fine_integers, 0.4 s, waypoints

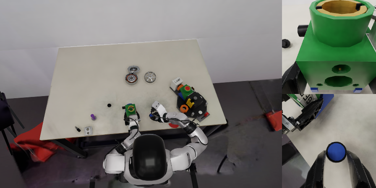R 293 -61 75, 38 62 -69, 76 -63 -15, 31. L 329 77 58, 97 17 -18, 15 -98 -8, 63. Camera -100 35 1049, 49 -3 -87, -5 -100 0
29338,-6073,7546,-23237,-10036,-8871,3100,32902,7662,5829,-22926,-1010,-19033,6346

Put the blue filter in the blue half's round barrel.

31043,-1711,9935,-21712,-9552,-6585,1756,32219,9056,6904,-20120,-56,-22663,4943
